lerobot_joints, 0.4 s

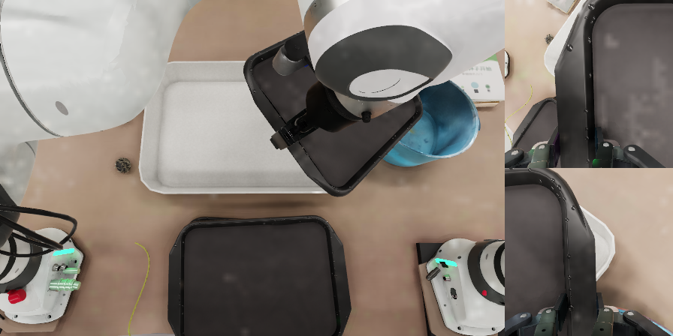R joints 3 0 9 -132 38 127 -53, 470 -315 213, -9 49 -87, 65 -64 -42, 36. L joints -59 39 -25 -55 20 66 -118, 211 -49 350, 0 41 -91, 66 -69 -31, 38. Camera 1 3 860, 28 1 -96, 2 -100 0
{"right_j1.pos": 2.8, "right_j2.pos": 0.5, "right_j3.pos": 9.4, "right_j4.pos": -132.2, "right_j5.pos": 38.5, "right_j6.pos": 126.7, "right_j7.pos": -53.5, "right_grip.pos": 41, "left_j1.pos": -59.3, "left_j2.pos": 39.1, "left_j3.pos": -25.3, "left_j4.pos": -54.6, "left_j5.pos": 20.3, "left_j6.pos": 66.4, "left_j7.pos": -118.5, "left_grip.pos": 43}

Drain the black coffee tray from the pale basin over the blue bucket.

{"right_j1.pos": 2.1, "right_j2.pos": 0.9, "right_j3.pos": 8.9, "right_j4.pos": -131.7, "right_j5.pos": 38.8, "right_j6.pos": 127.0, "right_j7.pos": -55.2, "right_grip.pos": 0, "left_j1.pos": -60.8, "left_j2.pos": 43.3, "left_j3.pos": -24.4, "left_j4.pos": -49.0, "left_j5.pos": 21.7, "left_j6.pos": 64.0, "left_j7.pos": -117.3, "left_grip.pos": 0}
